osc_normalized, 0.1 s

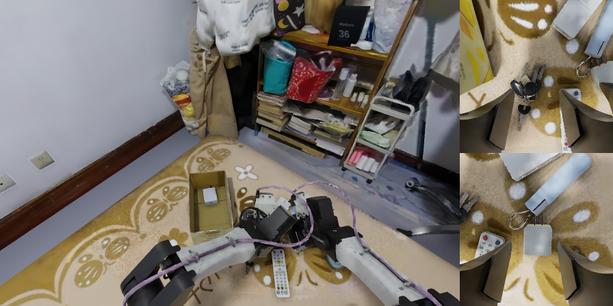R 280 -166 82, 58 19 -79, 34 -94 2, 61. L 273 -31 110, 68 -8 -72, -10 -100 2, 61. Camera -91 64 866, 70 0 -72, -1 -100 -1

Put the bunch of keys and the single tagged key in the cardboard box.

[0.000, 0.000, 0.000, 0.000, 0.000, 0.000, -0.42, 0.003, 0.006, -0.026, -0.004, 0.000, -0.003, -0.39]
